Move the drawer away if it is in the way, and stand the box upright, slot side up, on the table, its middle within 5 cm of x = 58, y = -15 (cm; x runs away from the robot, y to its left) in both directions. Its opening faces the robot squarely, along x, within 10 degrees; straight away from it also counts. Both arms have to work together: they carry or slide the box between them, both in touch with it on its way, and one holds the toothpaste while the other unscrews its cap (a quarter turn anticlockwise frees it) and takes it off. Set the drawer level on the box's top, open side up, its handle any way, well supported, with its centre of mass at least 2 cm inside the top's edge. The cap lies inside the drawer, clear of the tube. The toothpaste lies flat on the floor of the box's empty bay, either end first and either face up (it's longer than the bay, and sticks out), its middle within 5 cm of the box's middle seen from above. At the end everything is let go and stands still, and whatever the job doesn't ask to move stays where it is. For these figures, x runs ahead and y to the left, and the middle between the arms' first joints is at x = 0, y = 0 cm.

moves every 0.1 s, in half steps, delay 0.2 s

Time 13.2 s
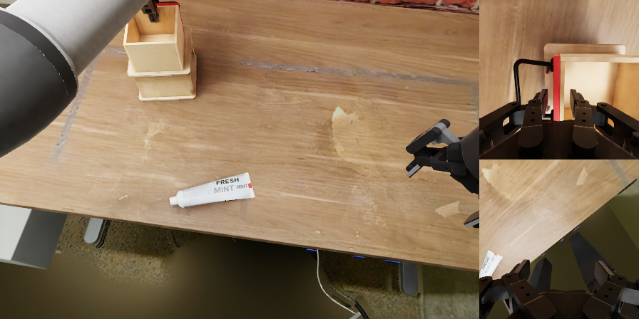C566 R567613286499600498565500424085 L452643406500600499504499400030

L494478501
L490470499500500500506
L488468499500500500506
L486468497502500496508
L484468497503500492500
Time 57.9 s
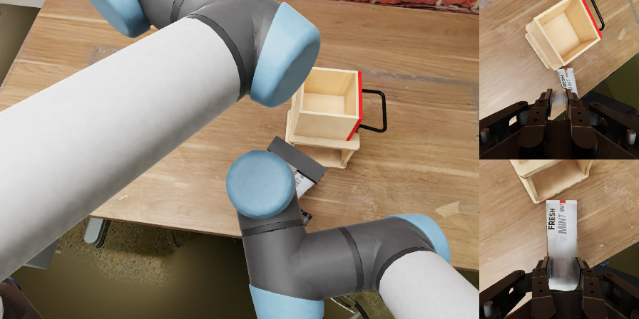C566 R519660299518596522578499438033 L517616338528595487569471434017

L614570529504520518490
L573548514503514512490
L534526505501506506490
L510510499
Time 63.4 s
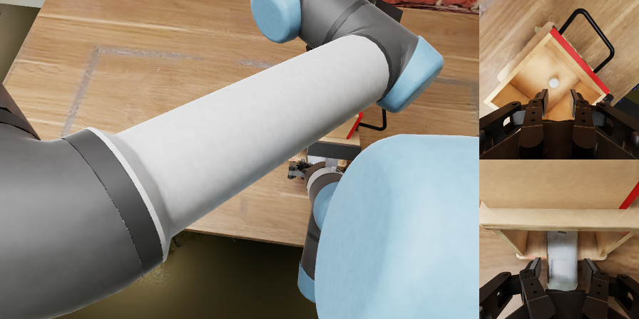C566 R543678327509579560599500485056 L544638347511598486561482423029

R497476486500500500510 L496464504500500500511
R497476486500500500505 L489466507500500500511
R497476484500500500510 L483470509500500498520
R497476482500500500505 L483470511500500498511
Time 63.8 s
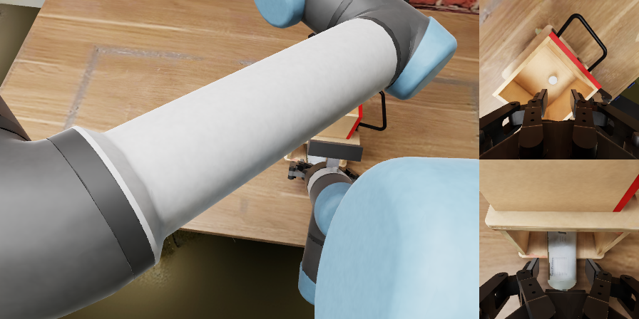C566 R543675326509579560599500485064 L543633347510598486561482423036

R497476482500500500509 L483470511500500498521
R497476482500500500505 L485470511500500500512
R497476484500500500509 L485470509500500500521
R497476484500500500506 L485468509500500500511
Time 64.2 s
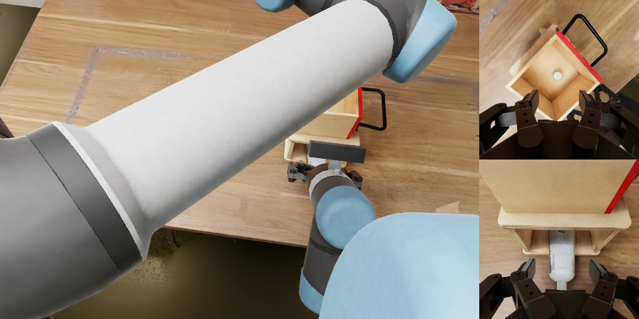C566 R542671323509579560599500485073 L540628349511598486561482423058

R497476484500500500509 L483468511502500500520
R497476482500500500505 L483468511502500498511
R499486488 L489480507500500498509
R499494492 L496488504
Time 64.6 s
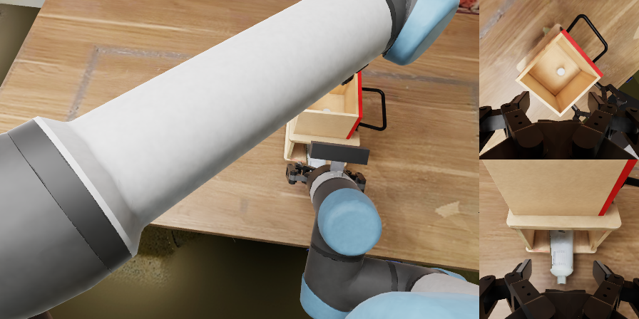C566 R542667321509579560599500485082 L538624350510598486561482422080

L500494502
L500496502
hold
hold
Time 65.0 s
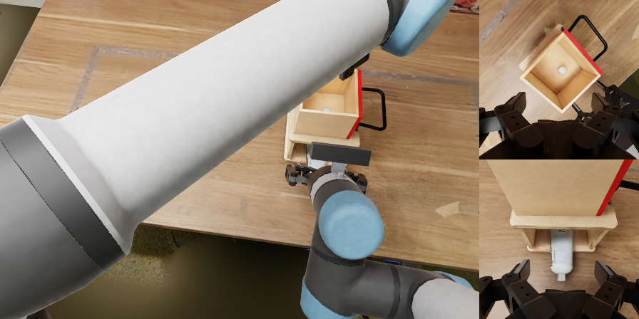C566 R542665319509579560599500485085 L537622351511598486560482422085

hold
hold
hold
hold
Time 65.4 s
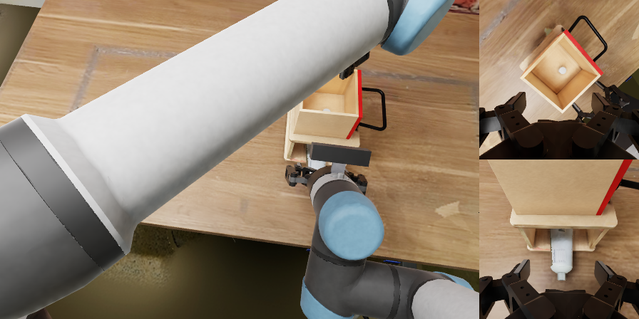C566 R542665319509579560599500485085 L537622351511598486560482422085

hold
hold
hold
hold
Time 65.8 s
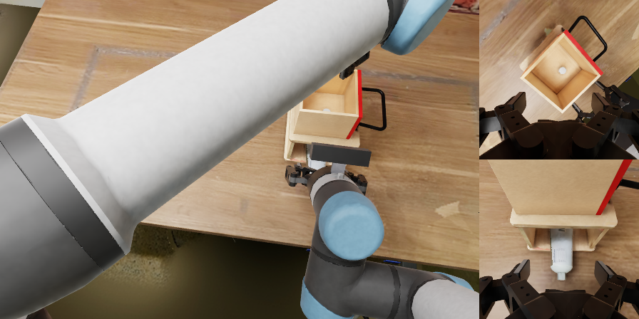C566 R542665319509579560599500485085 L537622351511598486560482422085

hold
hold
hold
hold
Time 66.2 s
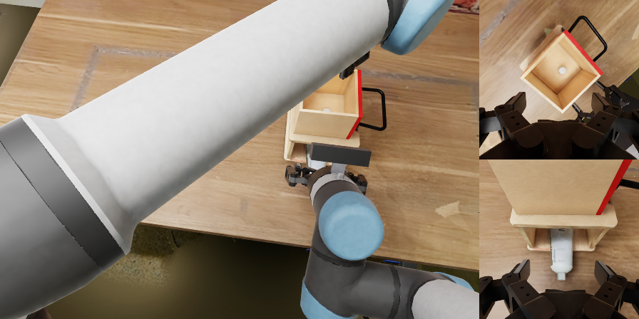C566 R542665319509579560599500485085 L537622351511598486560482422085

done
